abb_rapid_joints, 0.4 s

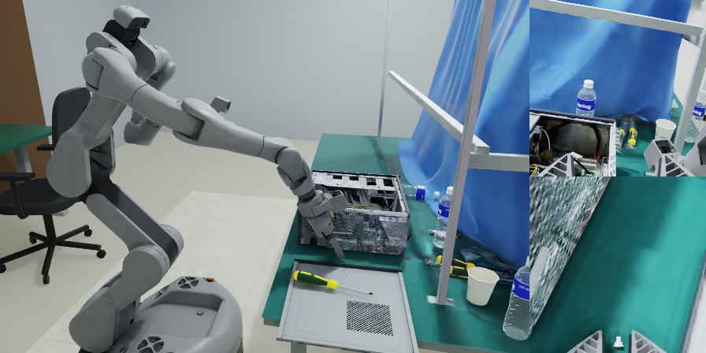R joints 16 -21 -90 -50 92 -40 -14, 707 -102 23, 44 16 -88, 33 -94 -1, 16. L joints 80 8 49 -156 1 44 44, 441 7 356, 97 -8 -25, -4 -99 16, 58. Base. Camera 663 -1264 703, -16 93 -34, 99 17 0
T_ROB_R: MoveAbsJ [16.3,-21.5,-90.4,-50.0,91.7,-39.8,-13.7], vmax, fine, tool0;
T_ROB_R: g_MoveTo 16.3;
T_ROB_L: MoveAbsJ [79.7,7.9,49.1,-155.7,1.0,44.0,43.7], vmax, fine, tool0;
T_ROB_L: g_MoveTo 58.4;
Set_base [0.0,0.0,0.0];

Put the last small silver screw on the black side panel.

T_ROB_R: MoveAbsJ [16.3,-20.6,-90.7,-48.4,91.2,-39.4,-12.8], vmax, fine, tool0;
T_ROB_R: g_MoveTo 18.0;
T_ROB_L: g_MoveTo 59.8;
